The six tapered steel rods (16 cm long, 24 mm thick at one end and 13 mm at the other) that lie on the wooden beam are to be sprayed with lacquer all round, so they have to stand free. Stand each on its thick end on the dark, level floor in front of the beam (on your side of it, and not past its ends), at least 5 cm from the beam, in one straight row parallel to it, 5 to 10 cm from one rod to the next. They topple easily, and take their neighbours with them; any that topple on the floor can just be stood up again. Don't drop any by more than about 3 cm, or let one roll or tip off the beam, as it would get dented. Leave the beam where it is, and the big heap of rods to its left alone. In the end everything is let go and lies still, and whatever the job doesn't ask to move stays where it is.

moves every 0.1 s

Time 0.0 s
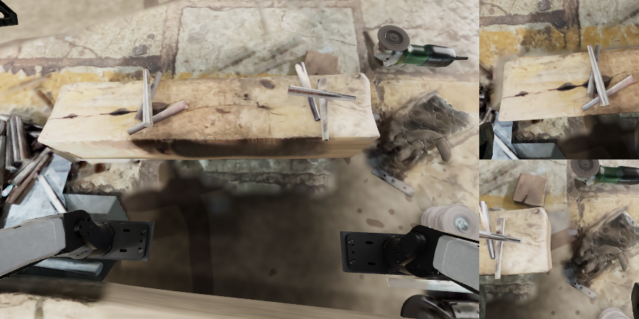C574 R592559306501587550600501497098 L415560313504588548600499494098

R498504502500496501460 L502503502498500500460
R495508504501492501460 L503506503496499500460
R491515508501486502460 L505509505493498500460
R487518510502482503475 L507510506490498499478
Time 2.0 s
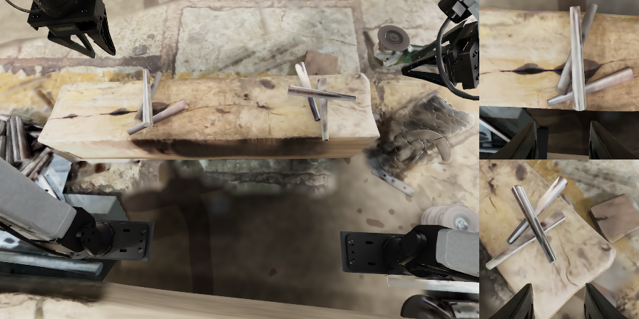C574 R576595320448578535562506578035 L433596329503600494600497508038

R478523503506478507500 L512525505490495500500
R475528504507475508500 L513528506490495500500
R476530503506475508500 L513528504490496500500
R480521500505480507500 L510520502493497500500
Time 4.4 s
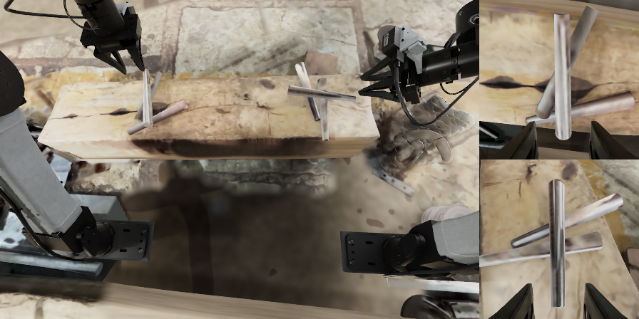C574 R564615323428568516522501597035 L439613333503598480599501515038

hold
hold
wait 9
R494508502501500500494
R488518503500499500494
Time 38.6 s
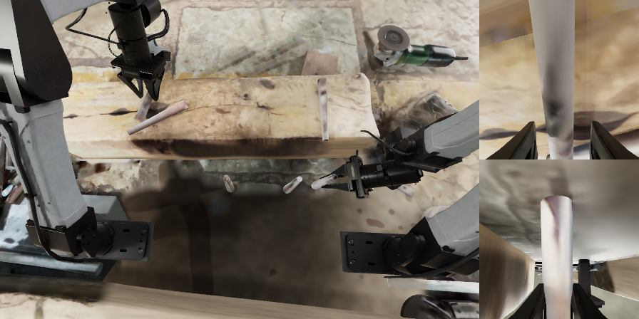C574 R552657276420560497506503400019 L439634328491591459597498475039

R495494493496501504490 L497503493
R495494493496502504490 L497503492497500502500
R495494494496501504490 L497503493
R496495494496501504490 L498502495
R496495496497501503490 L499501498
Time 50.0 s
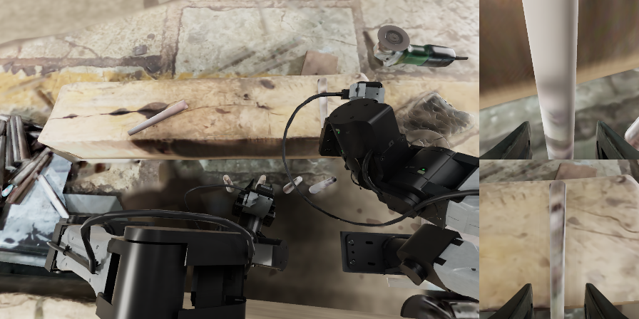C574 R550618304503569572600500496035 L511657276529537588595501468046

L497508498498502504500
L496508498498502504500
L496508499498501503500
L495506494498501503500
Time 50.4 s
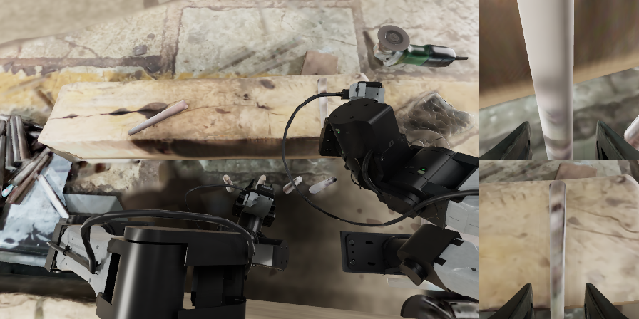C574 R550618304503569572600500496035 L512658276529537588595502468046

L493504491498501503500
L492499484
L491494480
L491488477
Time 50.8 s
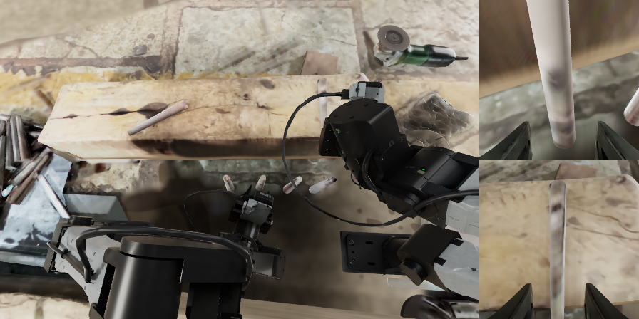C574 R550618304503569572600500496035 L510659272530540587594505466046

L490483478
L491471482502500500500
L492461486504502500500
L494462493505502500500
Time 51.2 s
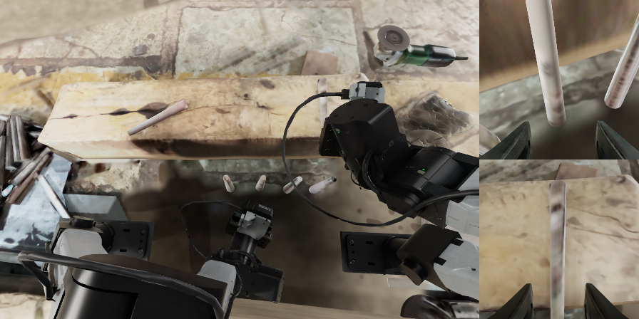C574 R550618304503569572600500496035 L509651263533541585593503462046

L492459497504504501500
L490459500503507503500
L490455499503509504500
L492454502500512505500
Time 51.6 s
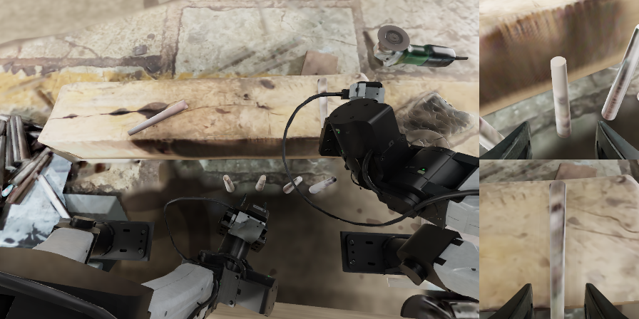C574 R550618304503569572600500496035 L506638263538539584590504457046

L492458506497514506500
L492470507496513507500
L491476515494514507500
L490480520493516507500
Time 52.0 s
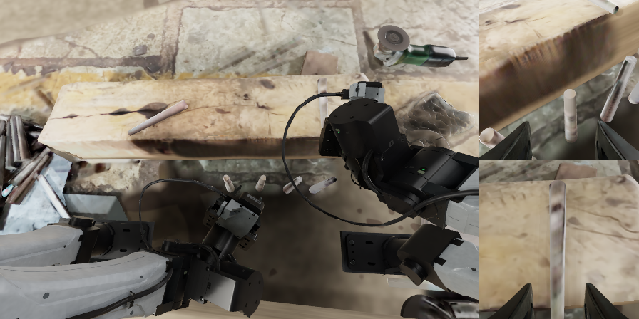C574 R550618304503569572600500496035 L502626267545545577584506447046

L489485519493514506500
L491485520493515505500
L491489520493517505500
L488492522494516505500
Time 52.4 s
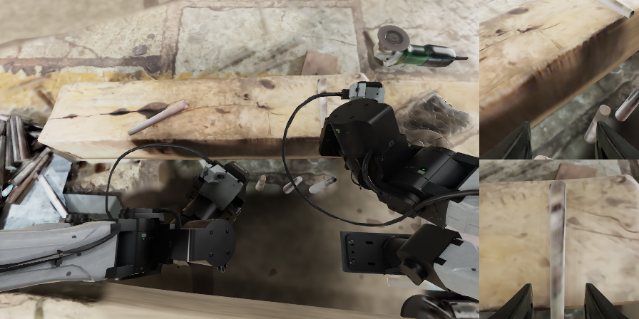C574 R550618304503569572600500496035 L496620277550552569580504440046

L485494521495516506491
L484496519495517506491
L482499517495516506495
L478499515495516506500
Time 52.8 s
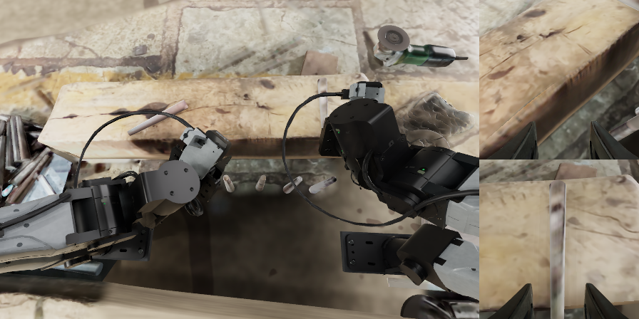C574 R550618304503569572600500496035 L488618287552558563575505434038

L477500513495516507500
L478501511496515506500
L476501509495515506500
L475499509494516506500
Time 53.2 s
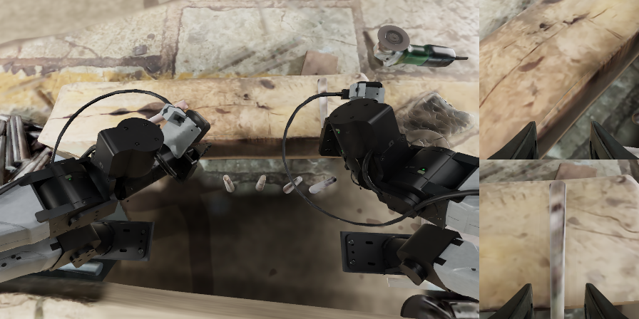C574 R550618304503569572600500496035 L476618294551565557571506430038

L478496508495514505500
L480490508495515503500
L480487509495516502500
L480486510496514501500
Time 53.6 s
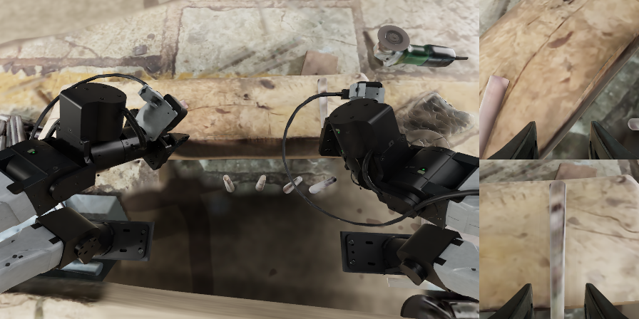C574 R550618304503569572600500496035 L466619299548572550567506426038

R500507505 L480487509496516501500
R500513509 L479490508495517502500
R499517510 L480490508495515501500
R499523513 L479490509496516501500
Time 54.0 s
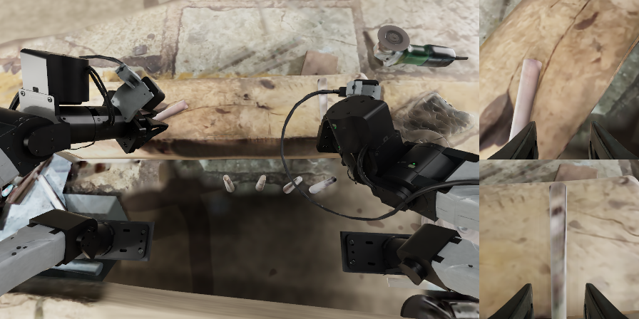C574 R549620307504569572600500495035 L454617305548578540561503421038

R499527515 L478491508497516500500
R500528514 L479492509497514499500
R500524512 L482493505498513499500
R499517512 L487493503499512498500
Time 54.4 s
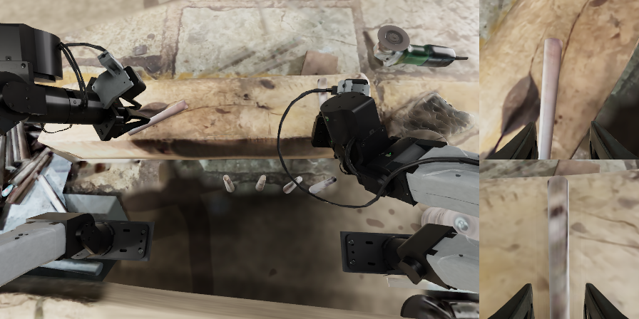C574 R550627311504570572600499494035 L445616308547582532555500417038

R499514510 L489494502500510498500
R500514508 L491494502501508497500
R500512505 L495494502501507497500
R500510503 L497494503502506496500
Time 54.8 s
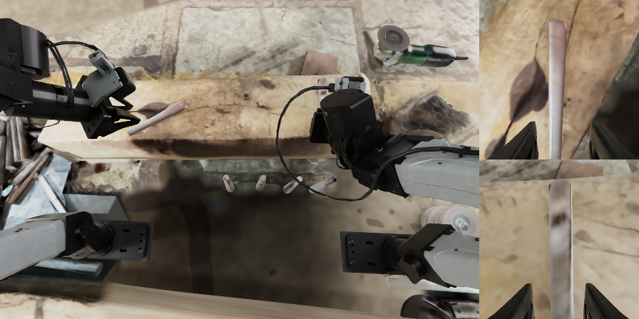C574 R550629314504569572600500495035 L440617308547584528551500414038

R500509502 L498495504502505496500
R501510502 L498496504502504496500
R502511502 L498496505502503496500
R502511502 L497496505502503497500
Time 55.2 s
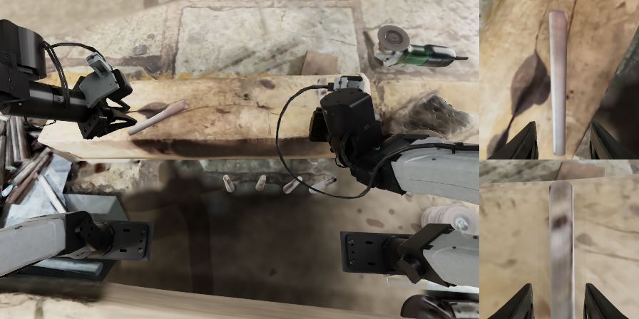C574 R549630315503569573600500495035 L438618308547584526549499413038

R501509502 L498495506502502496500
R500508501 L501494505502502496500
R500506500 L503493505502502496500
R500506499 L504492505502502496500
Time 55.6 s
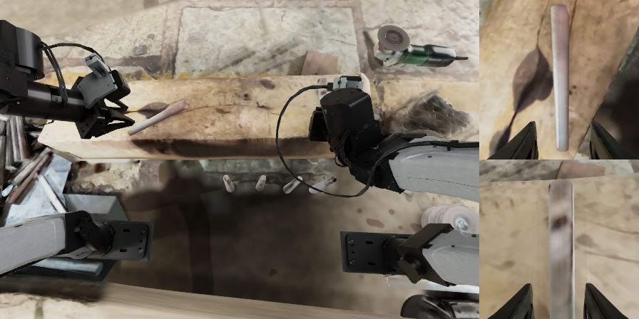C574 R550631316503569573600500495035 L436618308547584525548500412038

R500506499 L504492505502501495500
R500506499 L504493505502501495500
R501505499 L504494503502501496500
R501504499 L503496502501501497500
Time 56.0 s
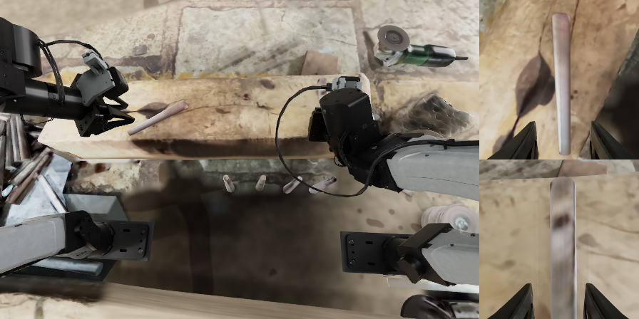C574 R549632316503569572600500496035 L437617309550583526547499412038

R501502498 L502497501
R501502498 L501498501
R501502498
R501502498
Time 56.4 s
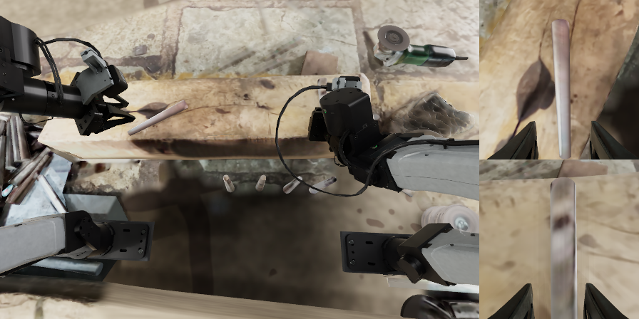C574 R549632316503569572600500496035 L438616310551582526547499412038

R501502498
R501502498
R501502498
R501502498
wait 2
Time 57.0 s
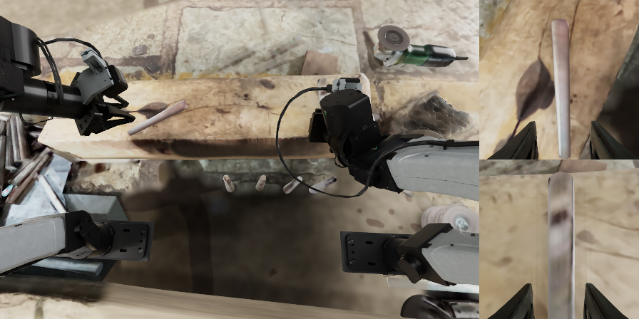C574 R550633316503569572600500496035 L438616310551582526547499412038

hold
hold
R500499500501501501464
R500500500501501501464
R500500501501500501483
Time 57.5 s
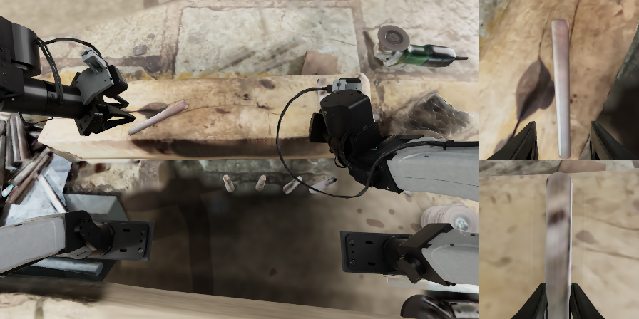C574 R550633316503569572600500496017 L438616309551582526547499412038

R500499501500500500483
R500499501500500500483
hold
R498495504502501501490
R497490508505501502490
R496485511507501503490
R495480515509502504490
R495472515510502504490
R494463515510502504490
R498455514509503505490
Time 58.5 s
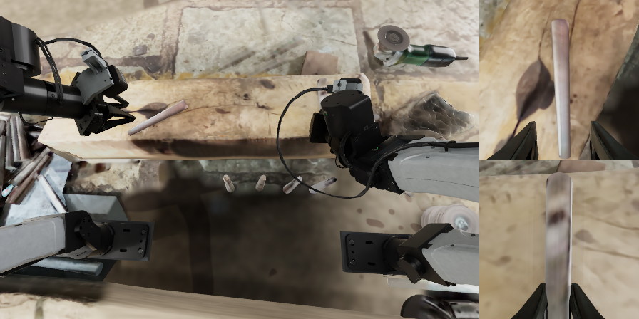C574 R550632315503569572600500496017 L438616310551582526547499412038

R502448513508505506490
R512451511504509509490
R522460506499513512490
R533468498495516514490
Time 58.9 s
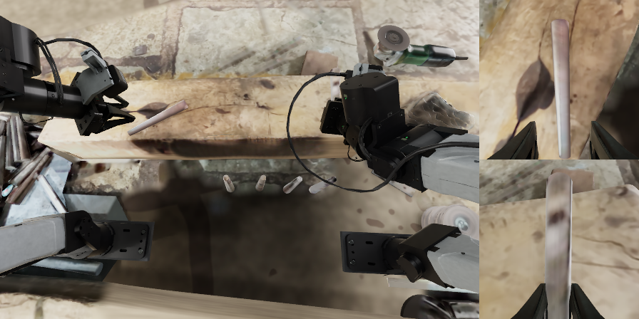C574 R555623316505571570599506488017 L438616310551582526547499412038

R536473492492517515490
R523475495495512512490
R521473495495512512490
R524471495495513513490
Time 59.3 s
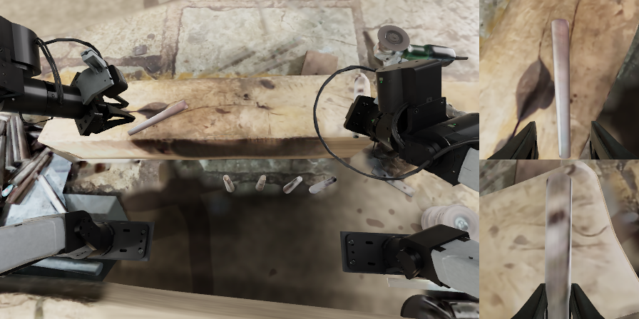C574 R566622311507580559595512471017 L438616310551582526547499412038

R520471498498511512490
R524470496497513512490
R525473491495513513490
R517475495497509511490
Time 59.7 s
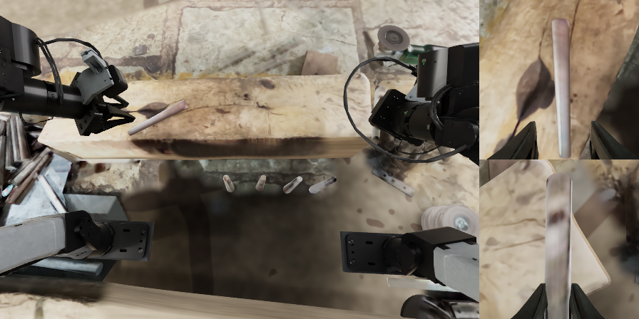C574 R574619307507586550589518458017 L438616310551582526547499412038

R519477492497511511490
R518481489495511512490
R519483485493513515490
R521485484491515515490
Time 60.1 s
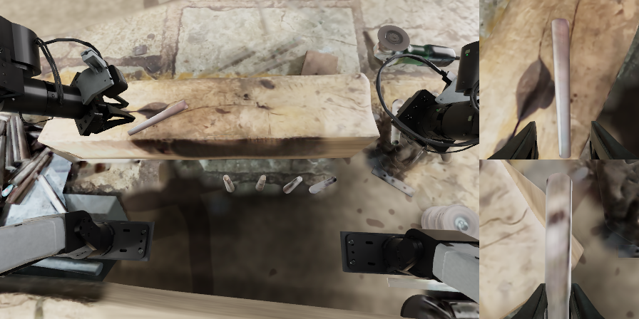C574 R584618301503592538577522440017 L438617310551582526547499412038

R513490482490514516490
R508495481489513517490
R502500480488513518490
R499501481488513519490
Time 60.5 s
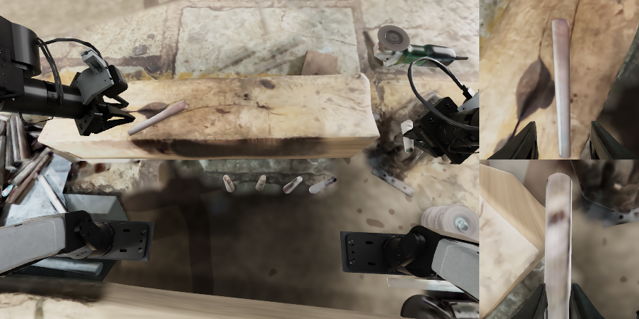C574 R588620293494597523563522425017 L438617310551582526547499412038

R494502483489513520490
R492502484489513520490
R487503485489512520490
R484504484489512521490
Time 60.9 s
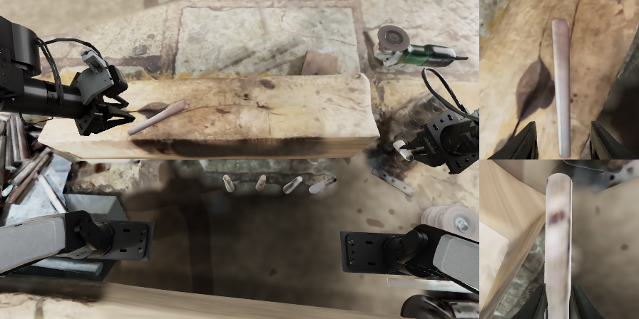C574 R588625287479597512548521414017 L438617310551582526547499412038

R479505485488512522490
R476507484487512523490
R472509482486512524490
R469511479485513525490
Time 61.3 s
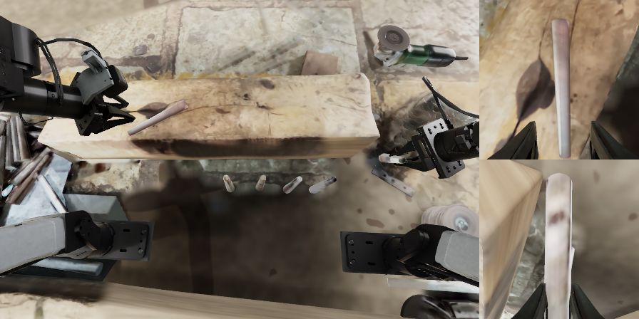C574 R584629285465594505536518408017 L438617310551582526547499412038

R468510478484513526490
R467510479484513526490
R469509483485513525490
R469508484486514524490
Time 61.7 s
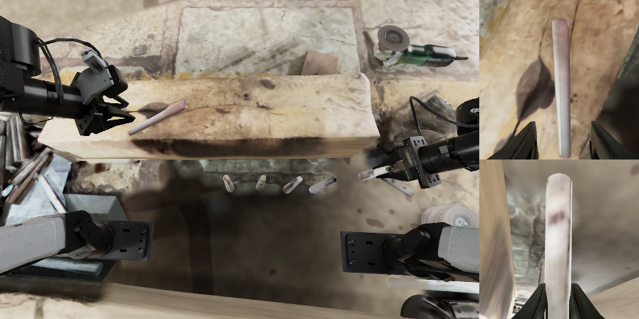C574 R578637278447585495523508403017 L438617310551582526547499412038

R473510487488513522490
R476512489489512520490
R482513493492509515490 L504511502
R486512496495507511490 L508522504
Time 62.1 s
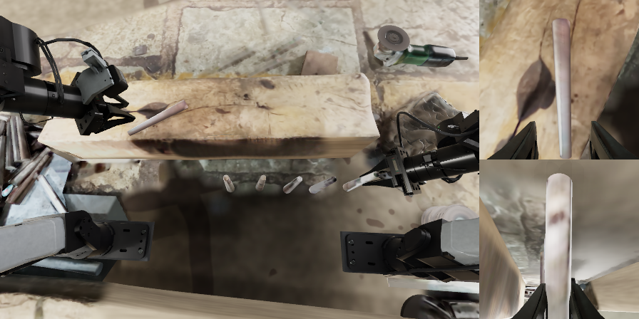C574 R573645275435576492513500401017 L438617310551582526547499412038

R488506498498505508490 L511531506500499500500
R489501497498504508490 L512534504
R489497496497504508490 L510528506
R489493494495504508490 L506518508503498500500
